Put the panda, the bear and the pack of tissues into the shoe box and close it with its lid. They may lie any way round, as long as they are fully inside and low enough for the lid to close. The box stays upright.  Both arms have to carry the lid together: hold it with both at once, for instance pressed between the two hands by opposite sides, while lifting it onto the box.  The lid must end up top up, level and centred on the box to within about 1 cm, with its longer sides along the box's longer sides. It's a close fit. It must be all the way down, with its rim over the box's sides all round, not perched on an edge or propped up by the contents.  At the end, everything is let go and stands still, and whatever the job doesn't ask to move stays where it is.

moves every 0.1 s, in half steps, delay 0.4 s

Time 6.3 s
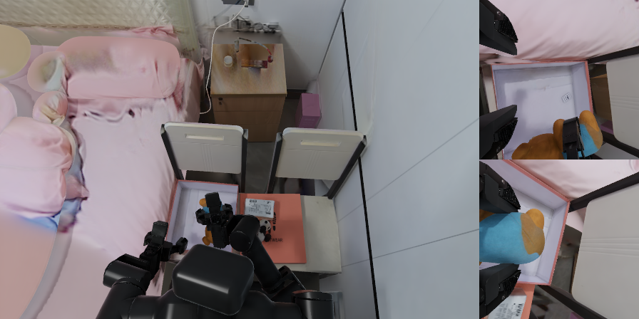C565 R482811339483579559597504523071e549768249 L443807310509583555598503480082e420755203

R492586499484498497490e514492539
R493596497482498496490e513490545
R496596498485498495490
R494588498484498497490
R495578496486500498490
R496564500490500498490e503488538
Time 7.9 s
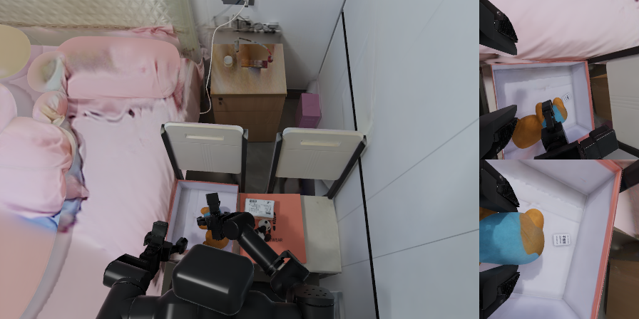C565 R479849339484590540597508522080e550763265 L443807310509583555598503480082e420755203

hold
hold
hold
hold
hold
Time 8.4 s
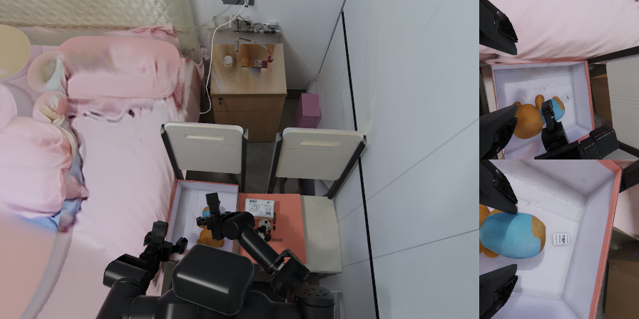C565 R479849339484590540597507522082e551763265 L443807310509583555598503480082e420755203

R502484494
R506470487
R507434479501500507500
R508408473503498514500e566506479
R539408486507514523500e589508456
R569420497510530526500
R591442496505546528500
R598452499501554529500
R593472501494558524500
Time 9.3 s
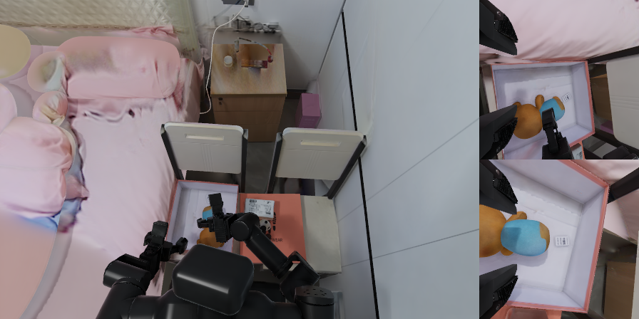C565 R483832335477588542597515520082e561764258 L443807310509583555598503480082e420755203

R581484505487560520500
R560500507480560522500
R554508512475562522500e470508483
R550516511472560520500e470506500
R548518514470558518500
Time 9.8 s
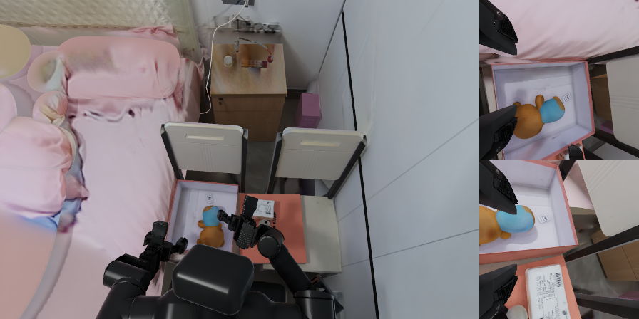C565 R504823335480584551592534480082e573766242 L443807310509583555598503480082e420755203

R545518517470558518500
R544518519470558518500e468504528
R541520520471556516500e480500541
R540522524469554515500
R534522521469554517500
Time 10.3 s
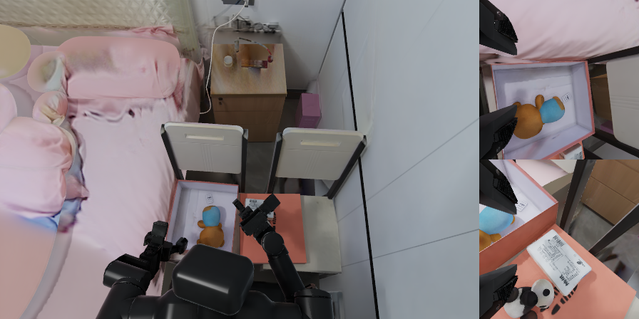C565 R518826338489593536557536426082e564768239 L443807310509583555598503480082e420755203

R538522523469556517500
R530518517475546513500e495490552
R520514513481534509500e515490546
R514508508490514502500
R503502503
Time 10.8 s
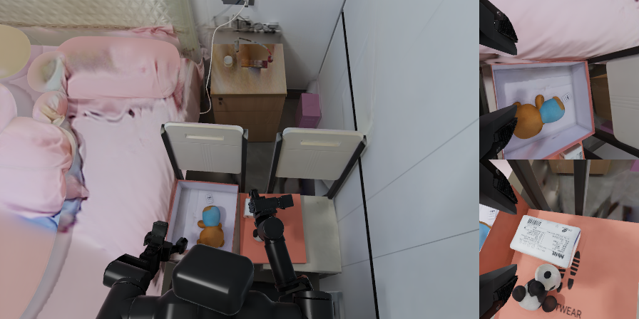C565 R527831343488598515509516402082e556768248 L443807310509583555598503480082e420755203

hold
hold
hold
R497510497500502500500
R495516496501504498500
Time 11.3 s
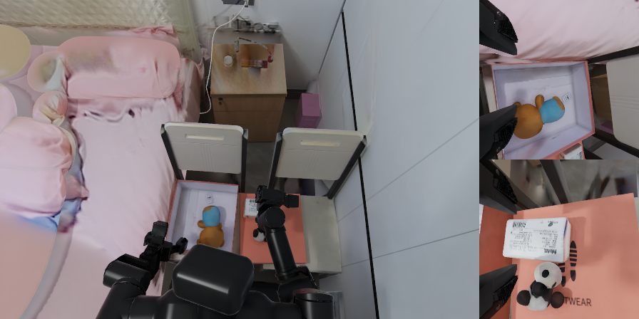C565 R530833345485598509494508400082e556766255 L443807310509583555598503480082e420755203

R492530494
R488538493500504500500e519498506
R492540494e528496510
R499534502
R494528504
R495528502
R493526501e519494517
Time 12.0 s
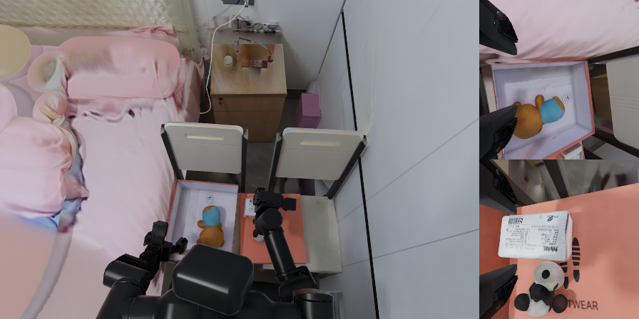C565 R528839344485598510492509401082e557766255 L443807310509583555598503480082e420755203

R492530499e524492521
R498526495
R498526490
R499522487
R499520482e512498503
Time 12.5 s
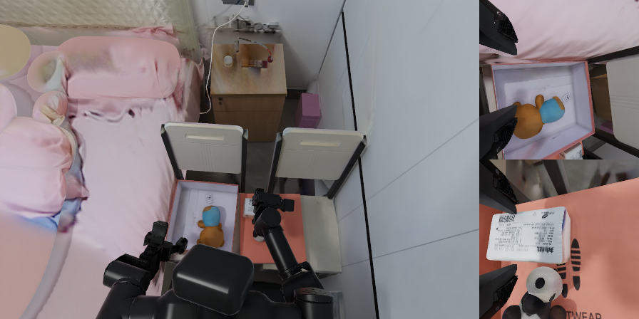C565 R527845346486598511491510401083e559765258 L443807310509583555598503480082e420755203

R501520478e513498501
R500518476494498499500
R500516476494500499500
R501516478494500499500
R500514480
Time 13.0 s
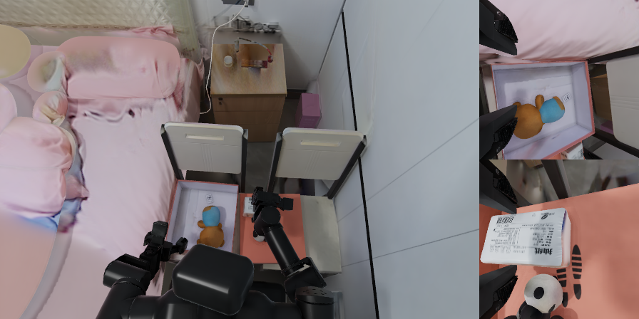C565 R527846348486598513491512401083e562764261 L443807310509583555598503480082e420755203

R500514480
R499512482
R501512483
R501512483496500500460
R501512483496500500460
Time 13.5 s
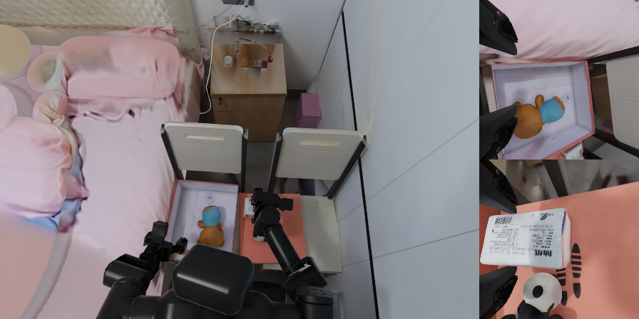C565 R527847347486598512492511401083e562764261 L443807310509583555598503480082e420755203

R501512483496500500460
R501512483496500500460
R501512483496500500460
R501496483
R501478483
R500446491
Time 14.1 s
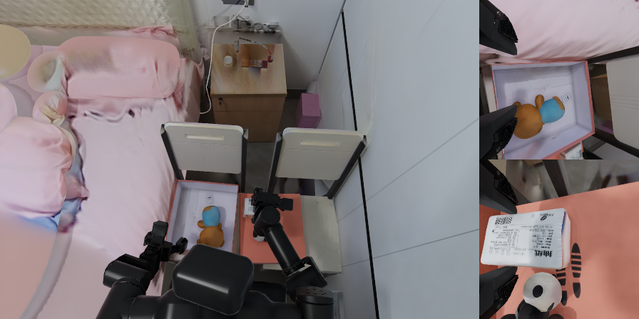C565 R527847347486598512492511401081e562764261 L443807310509583555598503480082e420755203

R497416503502500501460e538488512
R478408506511492505460e550488506 L502496510497504492500e477506523
R465408506519482506460 L506492520496508485500e470514544
R433416499529468515490 L498482545491512476500
R418426493535460520490 L508474556487516464500
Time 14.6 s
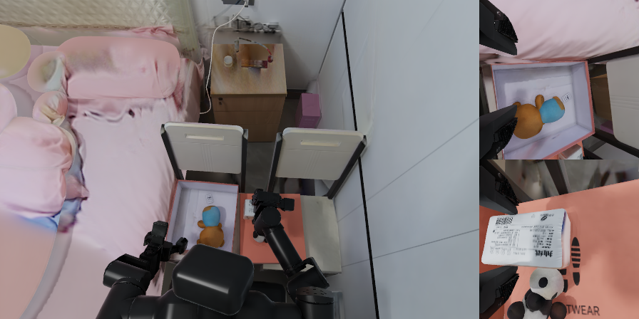C565 R527838344485599509491508401079e566764259 L443807310509583555598503480082e418756206

R404438491537458520490e537498470 L501464572489516460500
R397442497538458519490e527496483 L498468571486518461500e406480612
R384452500538458519490 L501470568486518461500
R376460500537458520490 L507472564487518464500
R376466499536458518490 L511476559485520463500
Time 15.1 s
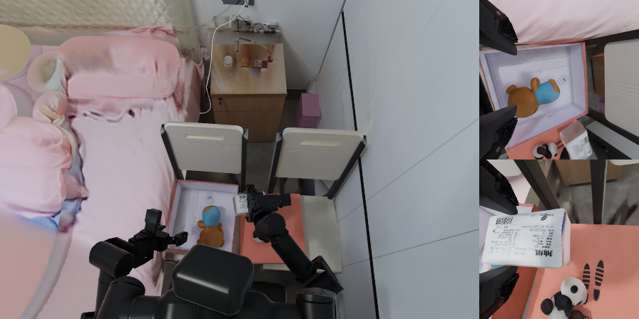C565 R513819345471592526513530406079e575763257 L448804317535582545592477469082e410758220

R380466505536460518490 L513474560484520461500e425430596
R404472506529470515490 L508478562484520461500e441428601
R431480503520478509490 L508480558484520462500
R466490503509488504490 L507488544488514473500
R488494503 L505488535493510482500
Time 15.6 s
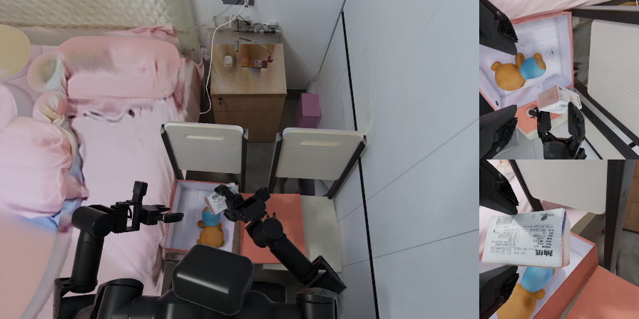C565 R484808346444574538536563431079e577762256 L451796332570567525571442460082e392751245

R498498504 L502496516497506492500
R497496503 L499500508
R497496503
R499496502
hold
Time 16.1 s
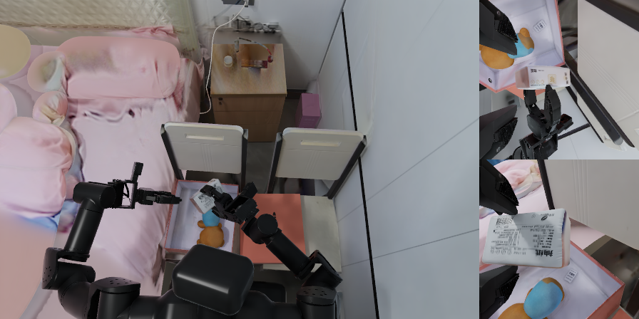C565 R472805346435566538541572444079e575761261 L453791343588547509546421459082e386740265

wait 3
L510510498497500501500
L521518496
L546530494496500500500
L561538494
L565536496
L558532501
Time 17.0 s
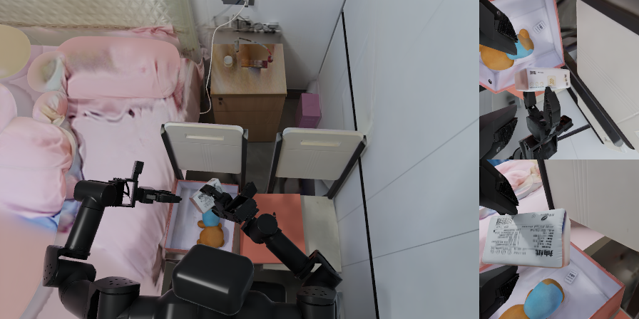C565 R472804346435566538541573445079e575761261 L455793343587548508547422459082e388741266

L542522503
L532512501e509504508
L514506502498500499460e500498504
L505502498498500499460
L502500501500500500460
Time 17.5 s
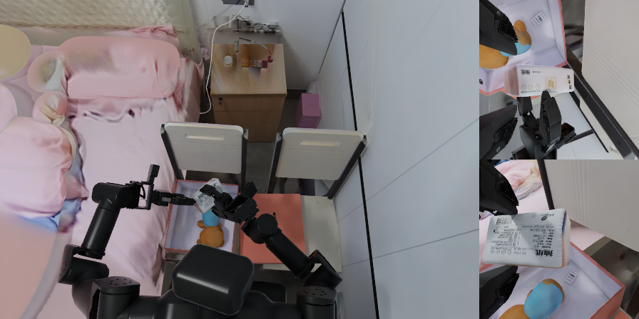C565 R472804346435566538540573445079e575761261 L468801343587548507547421461082e394747268

L502498501500500500460
L499502502500498500460
L499502502500498500460
L500502500500500500460
L499500502500500500460
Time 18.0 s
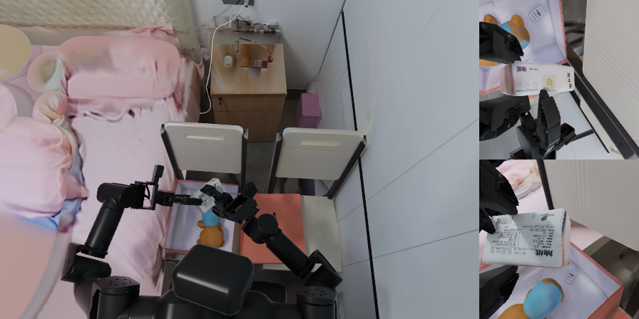C565 R472804347435566538541573444079e575761261 L470801343588548507547420461049e395747269

R496498498502500501514
R496498498502500501505
R496500498
hold
hold
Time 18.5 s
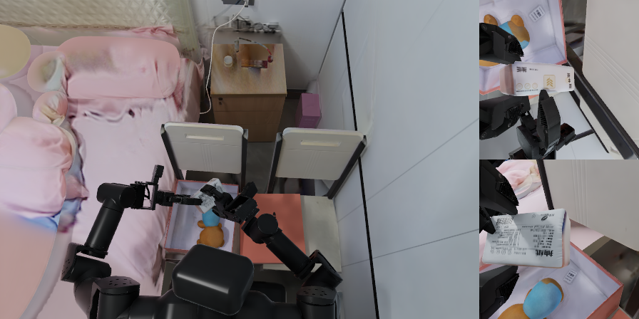C565 R472804347435566539541573445079e575761261 L470801343588548507547420461048e395747269

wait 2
R504494495 L495506502
R512486492 L491508505
R523476486 L483516510
R531468483 L471526516502496505490
R533474488 L475522507502490510490
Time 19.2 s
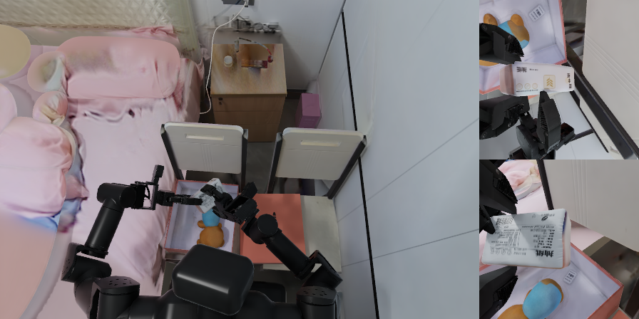C565 R472804346435565539540573445083e576761260 L470801343588547507546420462047e395747269

R533488495 L486512503505486513490
R520498498 L486508496510474522490
R516506503 L488506493513466530490
R513510506 L490502483514460532490
R513510506 L490502483516458533490e536542391
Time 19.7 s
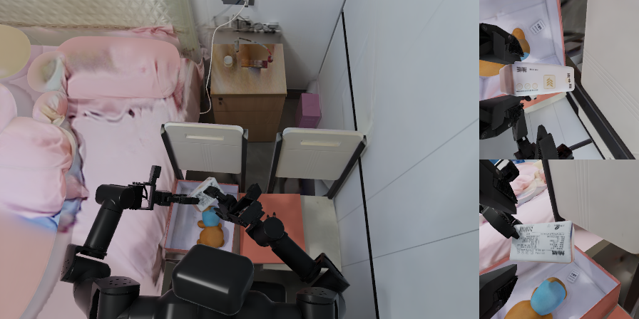C565 R476797342434564539540574446083e580761257 L465807345583554514555425463047e395749264

R513508506 L491502481516458533490e545536395
R513508506 L491504481515460535490
R509506504 L495504482516460533490
R506504502 L496504485516460533490
R504502502 L500508480515460535490
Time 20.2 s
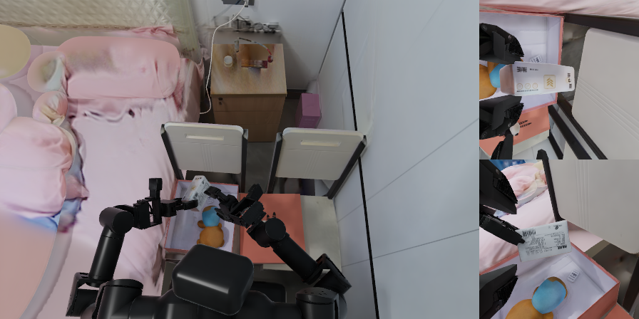C565 R477797342434564539540574446083e581760257 L459811345549573548587454481047e403758243

L502508481515460535490
L510506482510470526490
L515504487508482517490e517502492
L509502495504492506490e495500502
L508504497
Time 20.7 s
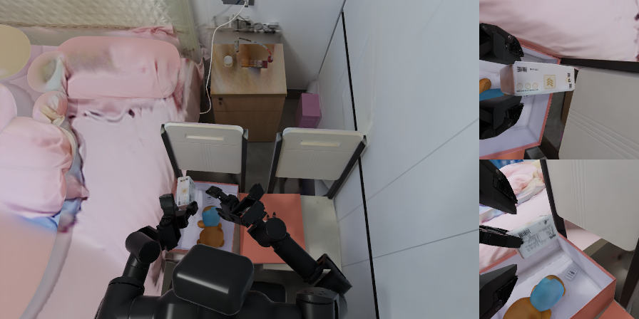C565 R478797343435565539540573445083e581760257 L452813342497573569598489515047e417763226

L506496502
L506496502
L506498502
L504498502
hold
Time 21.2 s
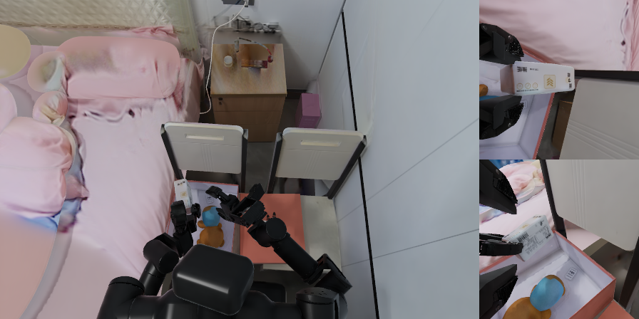C565 R478797343435565539540573445083e581760257 L453813341487570570597495523047e422764223

hold
R503498503e498502499
R511494516507504499500e497504492
R520490530515506500500e496506483
R530484537522506501500e495510472
R547486547528508497500e494512465
R565490550531512494500e495512456
R580498546531512489500e494512449
R595510537531510483500e494510443
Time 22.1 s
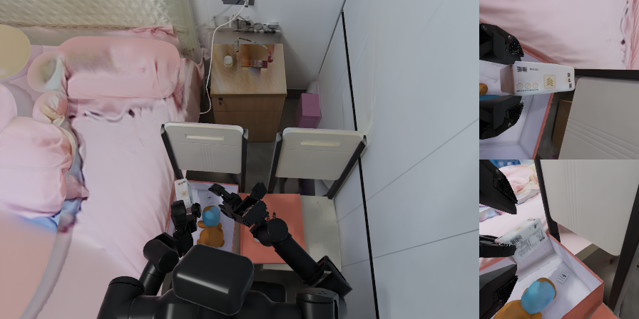C565 R483796348437562548540578452083e581761253 L453813341487570570597495523047e422764223

R610524528529510478500e494508439
R623542512523510473500e494506434
R633558495517508470500e493504431
R641574476511506465500e494500430
R647590457503504462500e494496430
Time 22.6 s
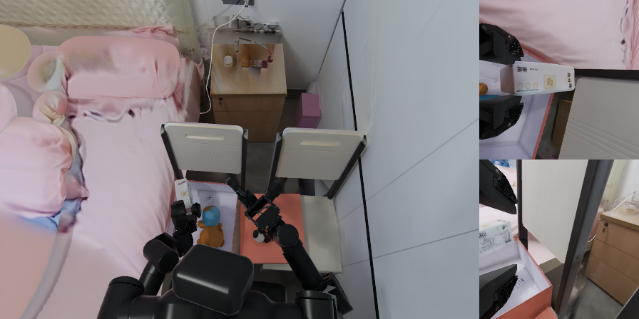C565 R505796360450552570548583472083e580763241 L453813341487570570597495523047e422764223

R648596440494502463500e495494432
R649600423489502465500e493490436
R645596413486502468500e494488439
R632592403480502470500e496486444
R618576405481502474500e497486453
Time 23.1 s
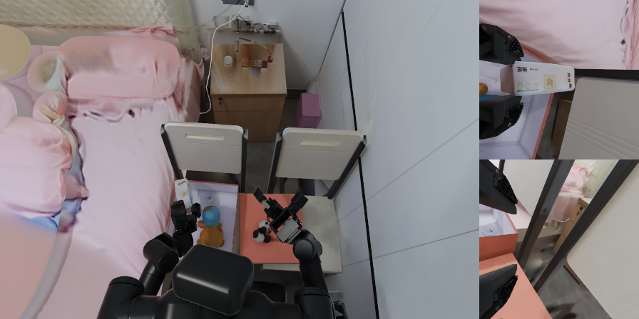C565 R541815354471559576572565478083e579763225 L453813341487570570597495523047e422764223

R594560414484502482500e495488461
R569542432486502487500e496490470
R540526458491502492500e496494483
R513508484e497498492
R497502497
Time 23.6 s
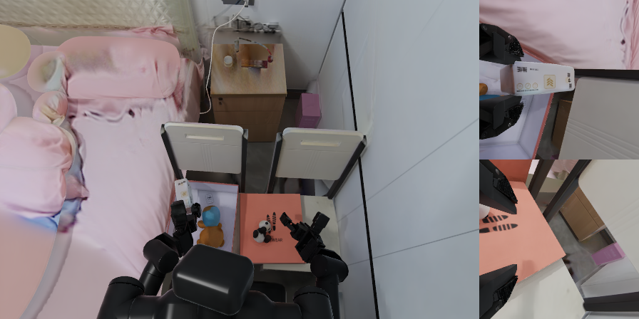C565 R573836332489574567586540470083e578761213 L453813341487570570597495523047e422764223

R494500498
R494500498
R494500499
R494500499
R496500500
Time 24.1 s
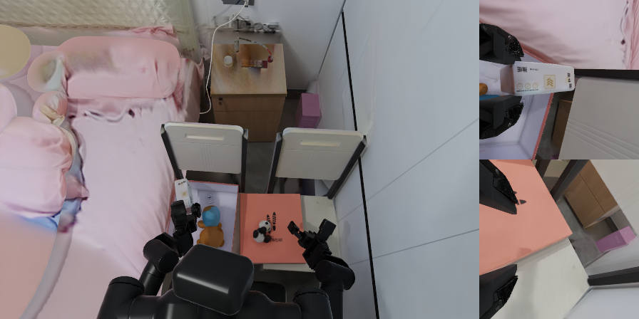C565 R579839327493577564588535467083e578759210 L453813341487570570597495523047e422764223

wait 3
L501518498
L503536499
L501570494
L503592493501500503490e489498506
L502598490e489500510
L501592492
L499576497
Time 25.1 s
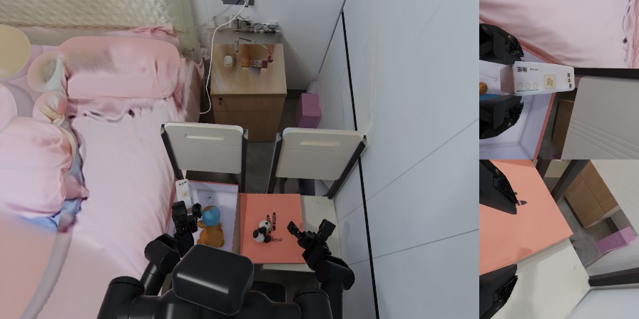C565 R579839327492577564587536467083e577760210 L454820341487569571597494523047e422764223

L501566498
L502542501
L502526501e491502516
L501510503500500500517e485500513
L497504501500502500517
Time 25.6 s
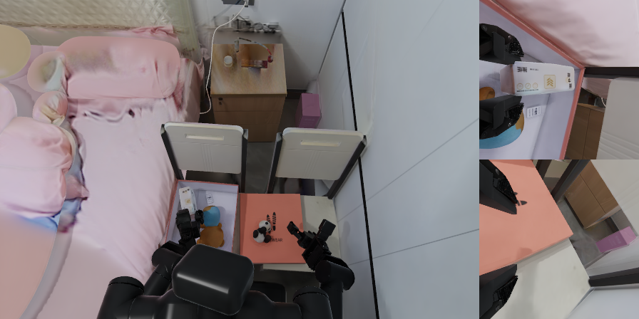C565 R578839327492577564587536467083e577760210 L454840340487569571597496523047e422765225

L498500499500500500515
L499502497500500500508
hold
hold
hold
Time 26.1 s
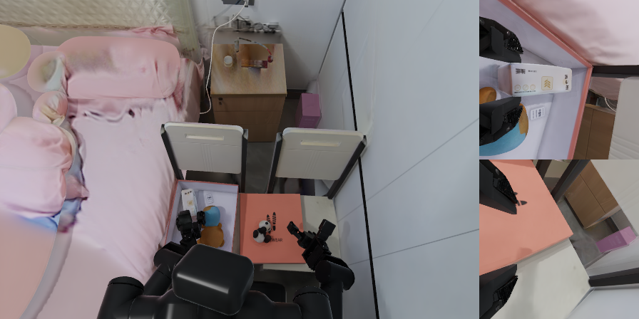C565 R578839327492577564587536467083e577760210 L455844340487569571597496522058e421765227

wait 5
L501484498
L502470496
L501438494
L497414492
L520406489498508499519
L545414482496518498519
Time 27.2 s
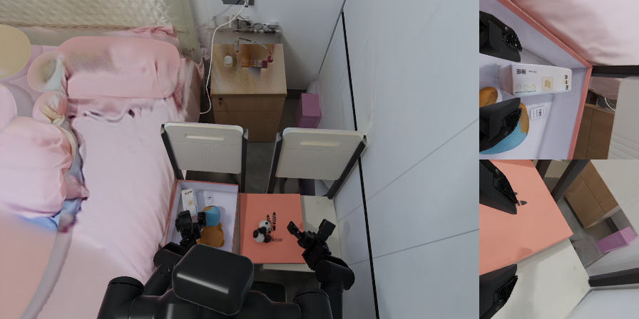C565 R578839327492577564587536467083e577760210 L455841339487569571597495522063e420765226

L585446474493534495516
L614478464489546495507
L629492460487552494500
L629488464489552495500
L626488465491550496500
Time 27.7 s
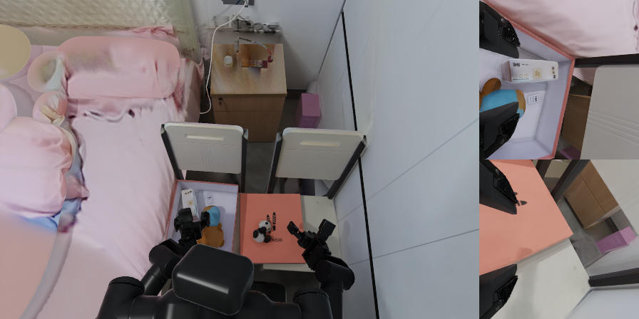C565 R578839327492577564587536467083e577760210 L462824336494571570599495513077e415763225

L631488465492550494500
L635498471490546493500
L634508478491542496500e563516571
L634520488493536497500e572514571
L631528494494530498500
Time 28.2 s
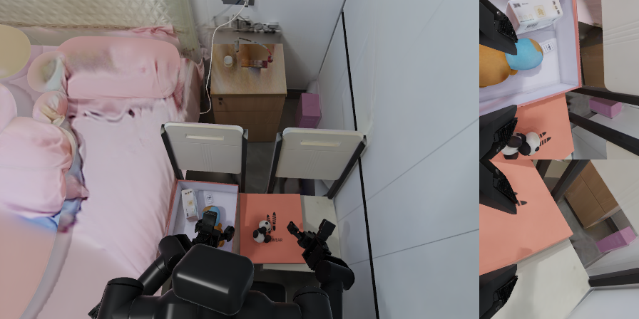C565 R578839327492577564587536467083e577760210 L493822325526578557595490470082e416764236

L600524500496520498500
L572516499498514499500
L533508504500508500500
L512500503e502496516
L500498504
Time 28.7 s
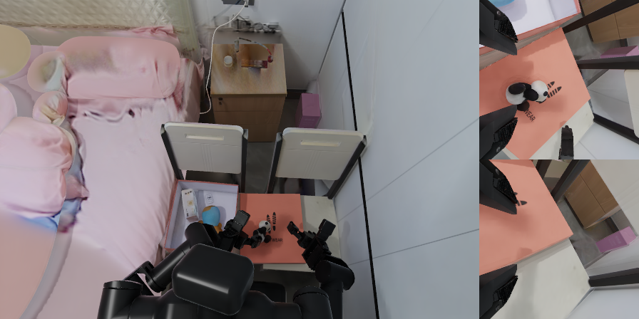C565 R578839327492577564587536467083e577760210 L528827319545581538579483441082e430767253

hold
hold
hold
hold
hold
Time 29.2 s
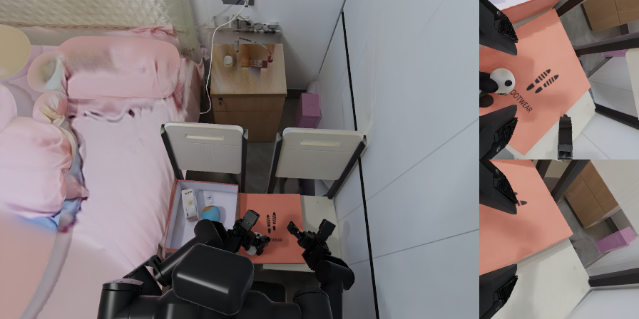C565 R578839327492577564587536467083e577760210 L533829319547581536577483438082e434767257

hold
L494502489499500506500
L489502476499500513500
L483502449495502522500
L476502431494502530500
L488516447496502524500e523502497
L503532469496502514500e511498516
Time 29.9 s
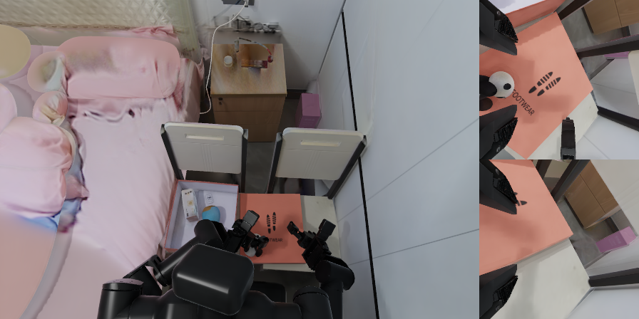C565 R578839327492577564587536467083e577760210 L531829319543583536578486439082e434767257

L506554502499502508500
L516562518
L519554521
L517546516
L512530512e506492531
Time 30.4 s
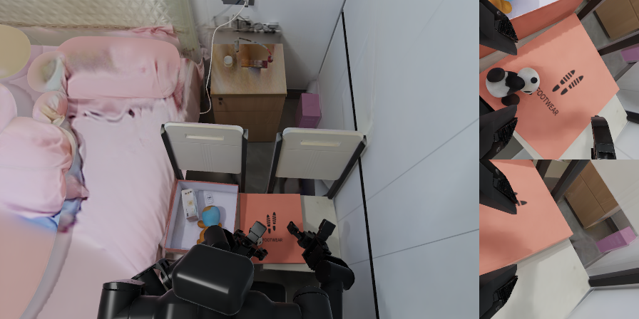C565 R578839327492577564587536467083e577760210 L527836308527591532578499438082e440767257

L509518508e501492529
L504508506
L500504500
hold
hold
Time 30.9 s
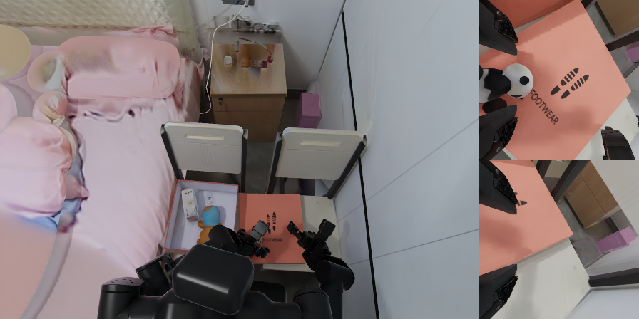C565 R578839327492577564587536467083e577760210 L531846312527591533578499438082e442766262

hold
L503500499500500500460
L503500499500500500460
L503500499500500500460
L502500501500500500460
L502500501500500500460
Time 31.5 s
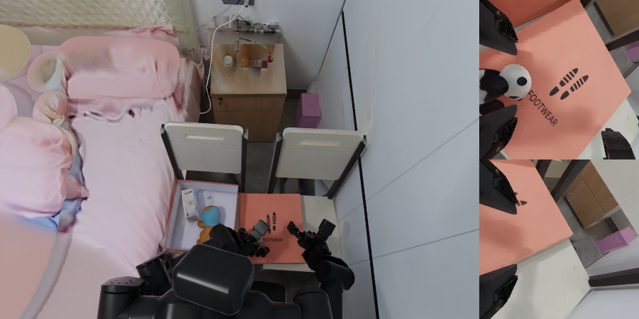C565 R578839327492577564587536467083e577760210 L530847312527591533578500438079e442766263

L502498501500500500460
L502498501500500500460
L500498500500500500460
L498484499
L498470499
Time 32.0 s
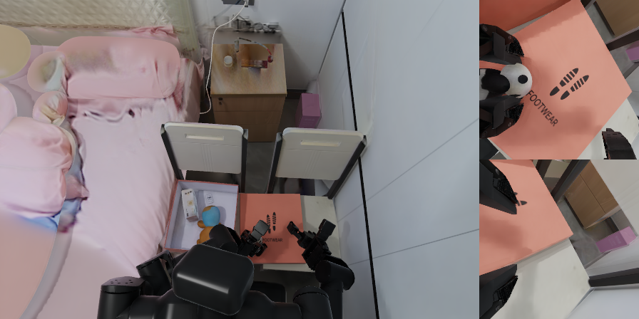C565 R578839327492577564587536467083e577760210 L530847312526591533578500438046e442766263

L493442497
L483422493
L456418485504504495490e440500492
L429426478505506493490e405498487
L395446481508508497490
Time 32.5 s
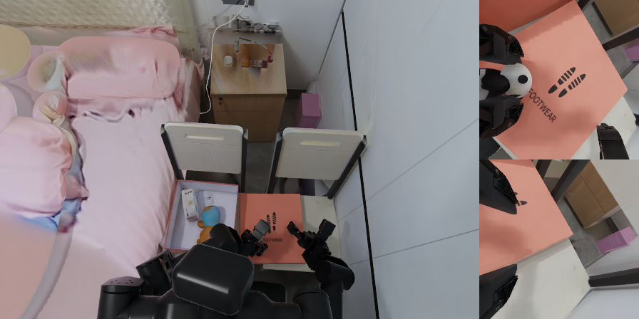C565 R578839327492577564587536467083e577760210 L531842312526591533578500437046e440766263

L393452484507508494490
L383472504506508496490
L381488518506508496490
L375496533508506497490
L370498533508506497490
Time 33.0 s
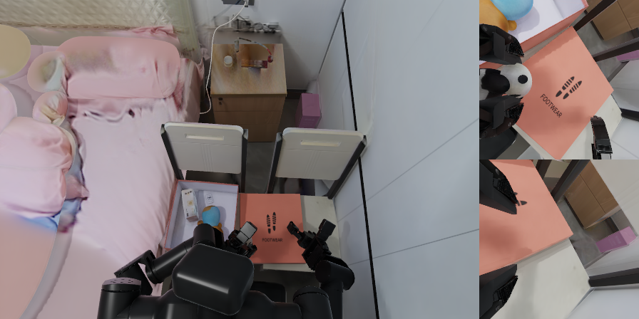C565 R578839327492577564587536467083e577760210 L516824307532588535575499434046e423764260

L369500535508506497490e386414470
L368500532508506497490e399406467
L368500532507506499490
L367502529507506499490
L396502524507504499490
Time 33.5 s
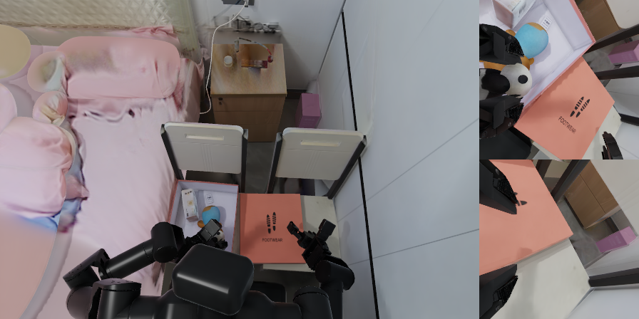C565 R578839327492577564587536467083e577760210 L484822313540584536569498427046e390746256

L422504514504504502490
L467500505
L484500506
hold
hold
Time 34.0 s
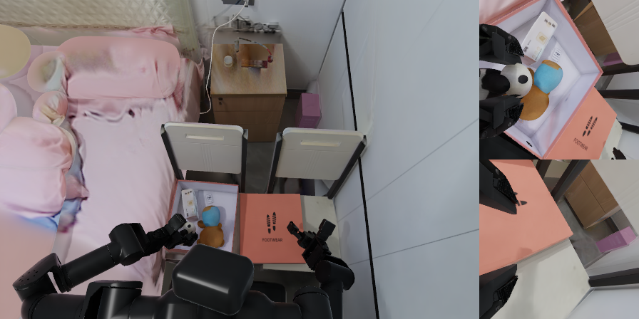C565 R578839327492577564587536467083e577760210 L458821318545581538565500424046e373727251

L498518504497500503490
L498538504492500508490
L502568505485500513490
L504588506480502515490
L508596508483502514490
L505594509486502511490
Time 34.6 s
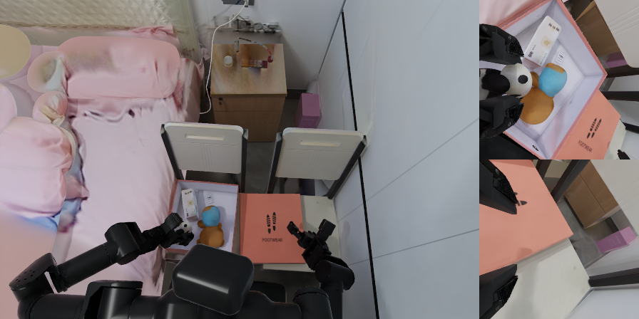C565 R578839327492577564587536467083e577760210 L455825320542583536565500424046e374728252

L506582502491500507490
L501570503
L503546499
L500530496
L503512499500502500518
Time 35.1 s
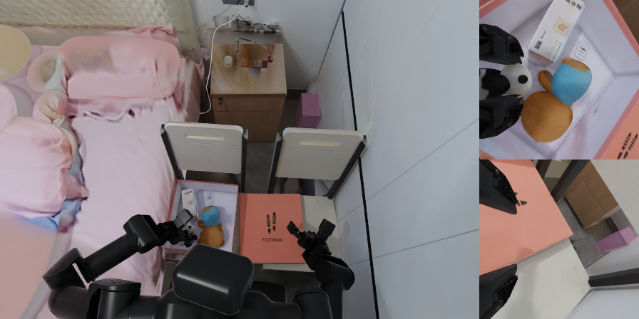C565 R578839327492577564587536467083e577760210 L456846321533591525564497423046e384742257

L502504496500502500518
L503500499500500500516e503506493
L503500499500500500508e503506493
hold
hold
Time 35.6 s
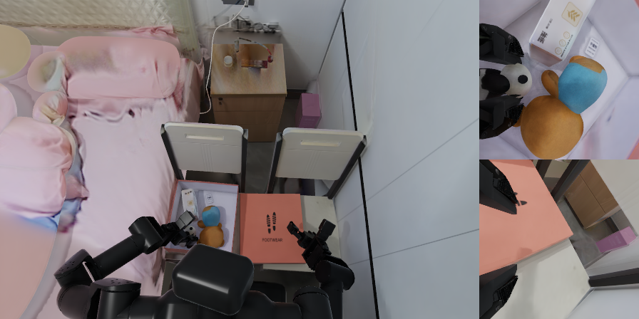C565 R578839327492577564587536467083e577760210 L456855321532592524564497423055e389746258

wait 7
L498484499
L496466498
L491432500
L489408500
L497386503
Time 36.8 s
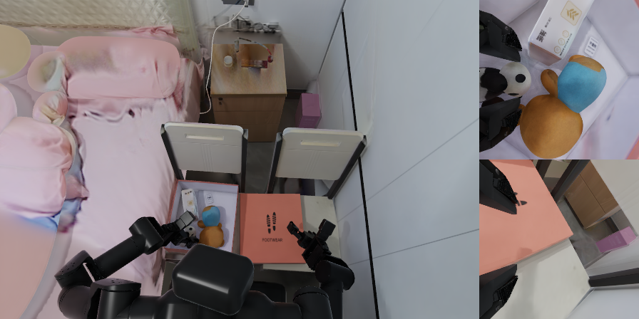C565 R578839327492577564587536467083e577760210 L457854320533592523564497423063e388745258

L499378502503498499500
L537408490503480499468
L569444478502464501468e558576462
L615476452498454495473e611620439
L623488453500446496488
